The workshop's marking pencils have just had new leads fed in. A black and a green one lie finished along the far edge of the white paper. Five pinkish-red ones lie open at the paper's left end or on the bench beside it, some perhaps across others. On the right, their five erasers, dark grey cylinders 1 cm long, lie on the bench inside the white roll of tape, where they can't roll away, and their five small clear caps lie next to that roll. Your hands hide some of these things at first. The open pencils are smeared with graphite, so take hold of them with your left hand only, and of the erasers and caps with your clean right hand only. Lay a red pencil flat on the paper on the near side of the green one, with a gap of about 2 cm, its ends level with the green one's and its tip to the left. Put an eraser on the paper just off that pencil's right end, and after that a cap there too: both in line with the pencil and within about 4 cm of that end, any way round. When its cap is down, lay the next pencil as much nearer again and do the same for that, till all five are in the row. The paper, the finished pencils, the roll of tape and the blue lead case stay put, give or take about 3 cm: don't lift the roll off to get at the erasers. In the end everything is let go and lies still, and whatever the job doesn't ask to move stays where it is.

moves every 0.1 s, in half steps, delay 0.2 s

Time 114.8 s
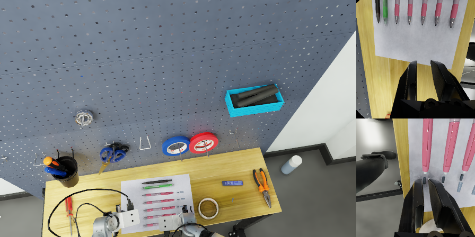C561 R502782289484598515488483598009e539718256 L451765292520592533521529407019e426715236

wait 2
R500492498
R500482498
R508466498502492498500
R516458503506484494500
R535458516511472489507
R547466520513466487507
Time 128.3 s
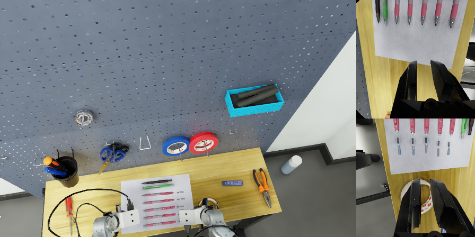C561 R517766296471591531492466594013e555713247 L451765292520592533521529407019e426715236

hold
hold
hold
hold
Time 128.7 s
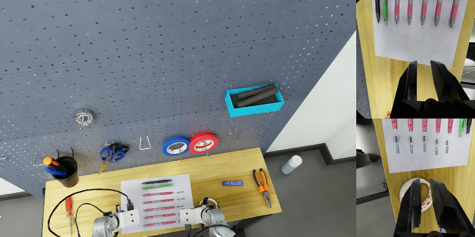C561 R517765297471590531493465593013e555713247 L451765292520592533521529407019e426715236

hold
hold
hold
hold
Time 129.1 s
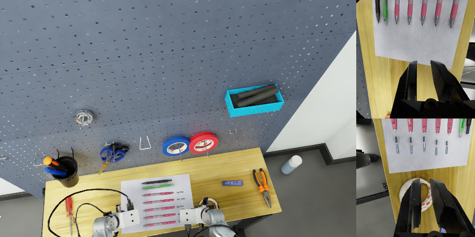C561 R517765297471590531492465593013e555713247 L451765292520592533521529407019e426715236

hold
hold
hold
hold
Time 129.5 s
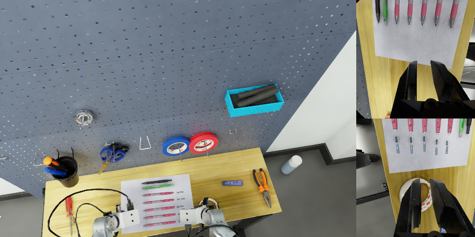C561 R517765297471590531493465593013e555713247 L451765292520592533521529407019e426715236

hold
hold
hold
hold
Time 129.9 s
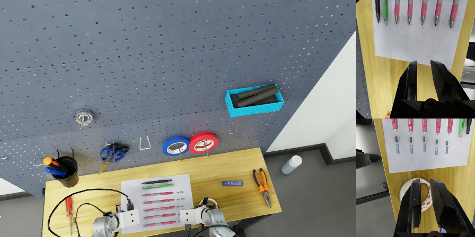C561 R517765297471590531493465593013e555713247 L451765292520592533521529407019e426715236

done
